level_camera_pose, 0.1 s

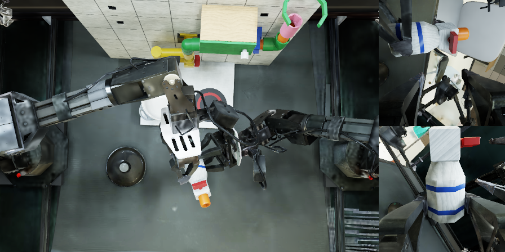R 3 730 -20, -87 -12 -48, -16 -85 51, 46. L -26 651 -30, 7 69 -72, 26 -71 -65, 52. Camera 949, -1 100 9, 100 1 0
R501683245413488452484415551046 L494663243507569428526429435052

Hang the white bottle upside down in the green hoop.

R508678247413493452485409539000 L494657244520566427517425436058
